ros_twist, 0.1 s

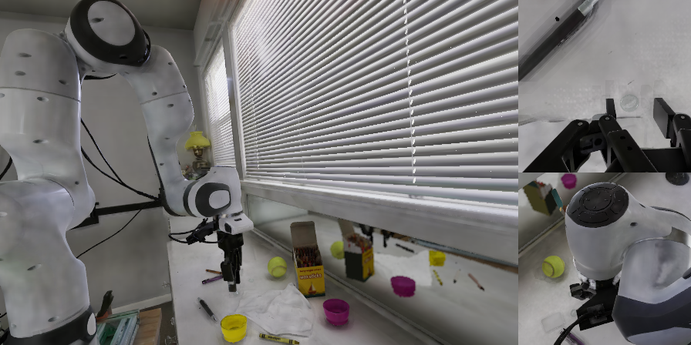R 351 206 32, 0 1 -100, 42 91 1, 42. Camera 266 -526 389, 25 97 -5, 96 -26 -9

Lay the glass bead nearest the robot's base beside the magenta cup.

twist: {linear: {x: -0.003, y: 0.000, z: -0.025}, angular: {x: 0.00, y: 0.00, z: 0.00}}
gripper: {position: 0.042}
